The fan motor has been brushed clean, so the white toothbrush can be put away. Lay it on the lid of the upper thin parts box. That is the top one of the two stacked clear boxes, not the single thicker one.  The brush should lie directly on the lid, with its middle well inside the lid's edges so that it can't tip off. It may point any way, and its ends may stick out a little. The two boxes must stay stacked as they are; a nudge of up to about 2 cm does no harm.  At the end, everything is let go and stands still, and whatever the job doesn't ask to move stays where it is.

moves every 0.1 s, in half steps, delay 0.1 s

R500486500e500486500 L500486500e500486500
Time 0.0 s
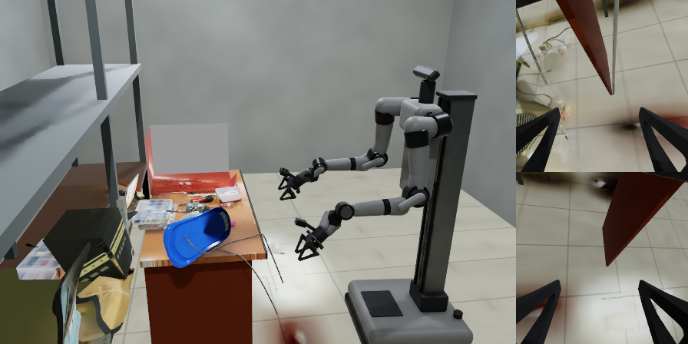C520 R526724773424564509494479598089e644672770 L537728630429567481495522598089e652672650

R496466500e498472498 L498470498e498472500
R496454500e498460498 L496458498e498460500
R496452498e498456500 L498454498e498456500
R496452498e498456500 L498454498e498456500
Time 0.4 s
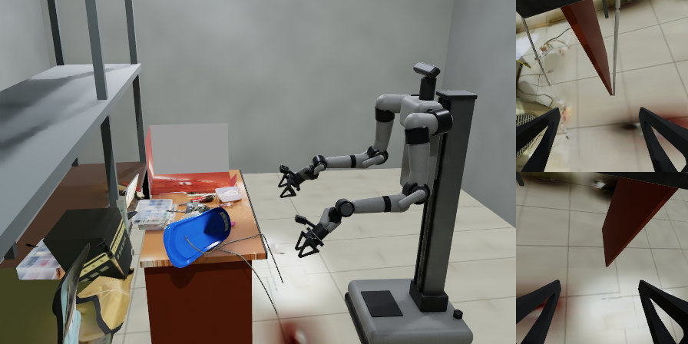C520 R526719773424564509494479598089e644667770 L537723630429567481495522598089e652668650

R496450500e500456500 L498454498e498456500
R498452500e500456498 L498454498e498456500
R498452500e500456498 L498454498e498454500
R498452498e500456500 L498454498e498454500
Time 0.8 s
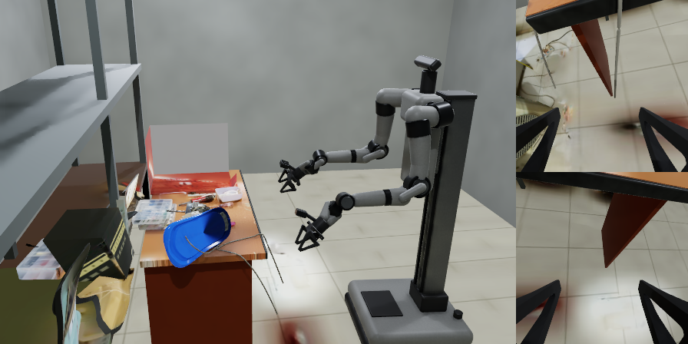C520 R526712773424564509494479598089e644660770 L537717630429567481495522598089e652661650

R496450498e498456500 L498454498e500456500
R496450500e498456500 L498454498e500456500
R498452500e500456498 L498454500e500456500
R498452500e500456498 L498454500e500454500
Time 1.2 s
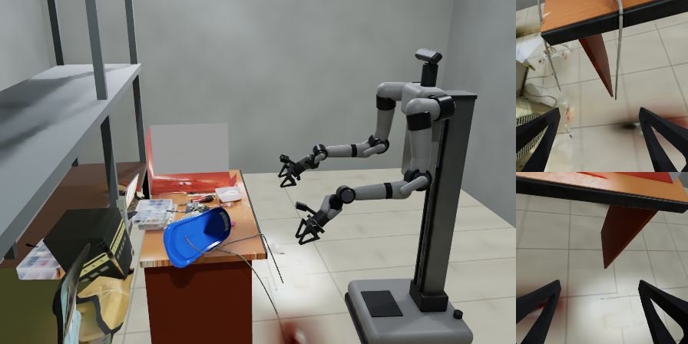C520 R526705773424564509494479598089e644653770 L537710630429567481495522598089e652654650

R496452500e498454500 L500454498e500454500
R496450500e498454500 L500454498e500456500
R498450500e500456500 L498454498e500456500
R498452498e500456498 L498454498e498456500
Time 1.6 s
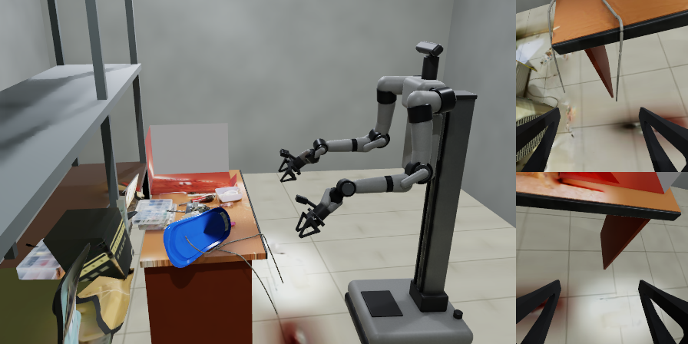C520 R526698773424564509494479598089e644646770 L537703630429567481495522598089e652647650

R496452500e498456498 L498454500e500456500
R496450500e498454500 L498454500e500454500
R498452498e500454500 L498454498e500454500
R498452500e500456500 L500454498e500456500
